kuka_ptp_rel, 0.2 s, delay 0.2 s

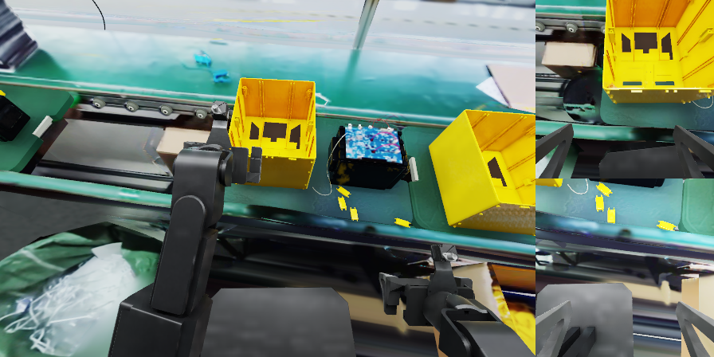R joints 22 50 55 -131 -34 -66 26, 268 -248 154, 56 -2 -83, -3 -100 0, 99. L joints 1 2 -15 115 -6 7 -78, 501 110 241, 63 -7 -77, -11 -99 0, 99. Torso joints 14. Base. Camera 217 27 667, 48 0 -88, -1 -100 -1

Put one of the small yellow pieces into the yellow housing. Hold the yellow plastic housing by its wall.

SET_base({forward 10.1, left -0.4, turn_left 0.18})
